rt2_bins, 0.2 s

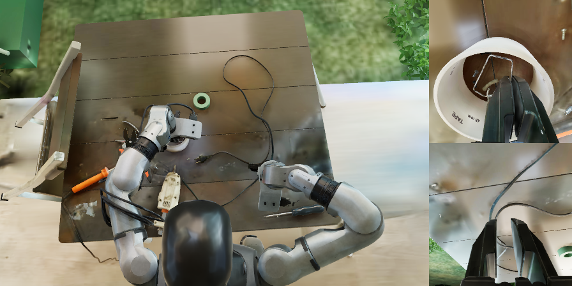R 236 -154 98, 24 -3 -97, 14 99 0, 13. L 359 101 26, -3 -9 -100, -99 10 2, 1. Camera 33 -22 976, 31 1 -95, -2 -100 -1

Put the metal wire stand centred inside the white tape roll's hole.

0 128 128 128 128 128 128 217 128 127 124 128 128 128 255
